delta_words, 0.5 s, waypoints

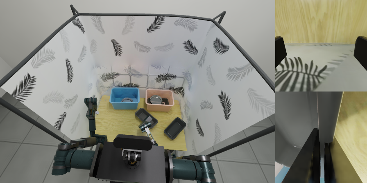R 77 1220 552, -12 87 48, -67 28 -68, 2. L -412 1107 562, -1 100 3, -7 3 -100, 80. Camera 1281, 1 78 62, 100 -1 0

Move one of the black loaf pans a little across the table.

R left 16 up 42 near 5 tipnear 1 cw 40 close 2 L left 2 up 1 tipaway 0 close 1
